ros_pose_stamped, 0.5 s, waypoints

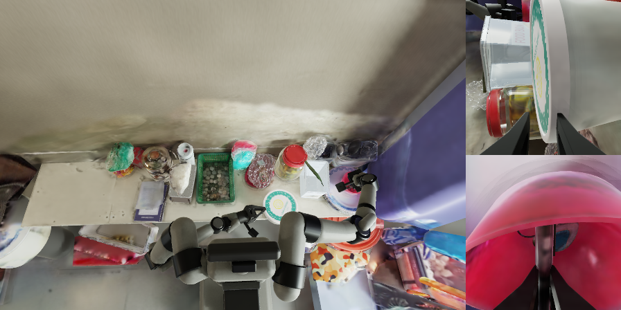R 384 -631 82, 12 -31 -94, 96 27 3, 8. L 261 -135 105, 32 -93 -17, -5 16 -99, 20. Camera -90 35 1350, 46 -3 -89, -4 -100 1
right_pose: {position: {x: 0.3840, y: -0.6312, z: 0.0817}, orientation: {x: 0.599, y: 0.783, z: -0.089, w: 0.144}}
right_gripper: {position: 0.0080}
left_pose: {position: {x: 0.2608, y: -0.1351, z: 0.1054}, orientation: {x: -0.124, y: 0.754, z: -0.637, w: 0.106}}
left_gripper: {position: 0.0201}

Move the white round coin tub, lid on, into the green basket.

right_pose: {position: {x: 0.3880, y: -0.6314, z: 0.0857}, orientation: {x: 0.597, y: 0.784, z: -0.081, w: 0.153}}
right_gripper: {position: 0.0000}
left_pose: {position: {x: 0.2587, y: -0.1370, z: 0.1034}, orientation: {x: -0.124, y: 0.760, z: -0.630, w: 0.100}}
left_gripper: {position: 0.0198}
